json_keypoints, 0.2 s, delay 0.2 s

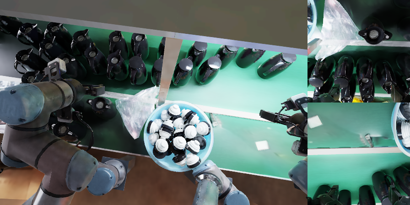R 382 -345 399, 43 6 -90, 2 100 7, 88. L 376 368 436, 48 0 -88, -2 100 -1, 87. Camera 199 93 1001, 25 4 -97, 15 -99 0
{"right": {"points": [330.7, -351.6, 507.5, 380.9, -398.3, 395.3, 382.9, -291.0, 403.1]}, "left": {"points": [318.5, 368.3, 541.4, 375.6, 421.4, 435.5, 377.4, 314.2, 437.0]}}

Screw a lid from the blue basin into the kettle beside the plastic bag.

{"right": {"points": [359.1, -233.3, 444.4, 383.3, -249.7, 316.2, 389.6, -147.6, 349.5]}}
